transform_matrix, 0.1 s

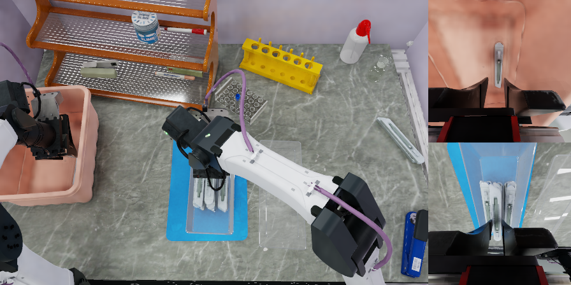R 291 31 86, 33 2 -94, -2 -100 -3, 22. L 343 400 65, 34 -10 -94, 7 -99 13, 38. Camera 14 -5 845, 42 3 -91, 2 -100 -3
right matrix: 0.945 -0.016 0.327 0.291 -0.023 -1.000 0.019 0.031 0.327 -0.026 -0.945 0.086; gripper: 0.022
left matrix: 0.938 0.070 0.341 0.343 0.109 -0.989 -0.096 0.400 0.330 0.127 -0.935 0.065; gripper: 0.038

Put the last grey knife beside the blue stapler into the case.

right matrix: 0.942 -0.023 0.334 0.291 -0.022 -1.000 -0.009 0.029 0.334 0.001 -0.943 0.075; gripper: 0.000
left matrix: 0.935 0.059 0.349 0.349 0.112 -0.985 -0.133 0.392 0.336 0.164 -0.928 0.046; gripper: 0.039
